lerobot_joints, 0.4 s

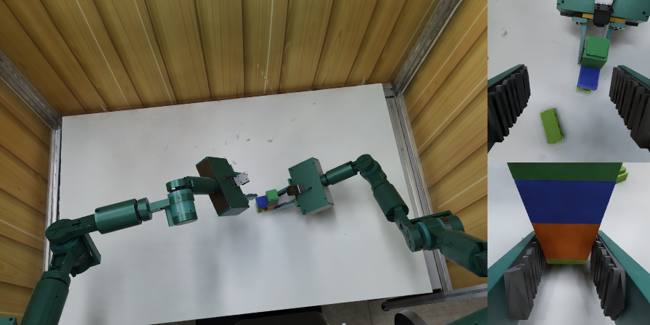R joints -67 85 97 -34 62 75 -120, 409 -91 25, -13 82 -56, 99 15 -1, 32. L joints 34 80 -16 -82 -49 57 -12, 420 2 174, 18 -55 -82, -95 -32 1, 59. Camera 47 33 1385, 35 -2 -94, -11 -99 -2
{"right_j1.pos": -67.5, "right_j2.pos": 84.6, "right_j3.pos": 97.3, "right_j4.pos": -33.8, "right_j5.pos": 62.2, "right_j6.pos": 75.4, "right_j7.pos": -119.8, "right_grip.pos": 40, "left_j1.pos": 34.2, "left_j2.pos": 80.3, "left_j3.pos": -15.6, "left_j4.pos": -81.8, "left_j5.pos": -48.7, "left_j6.pos": 57.4, "left_j7.pos": -12.3, "left_grip.pos": 73}

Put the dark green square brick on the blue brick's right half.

{"right_j1.pos": -67.5, "right_j2.pos": 84.6, "right_j3.pos": 97.3, "right_j4.pos": -33.8, "right_j5.pos": 62.2, "right_j6.pos": 75.4, "right_j7.pos": -119.9, "right_grip.pos": 0, "left_j1.pos": 45.0, "left_j2.pos": 88.4, "left_j3.pos": -24.6, "left_j4.pos": -65.4, "left_j5.pos": -33.2, "left_j6.pos": 57.8, "left_j7.pos": -16.0, "left_grip.pos": 72}
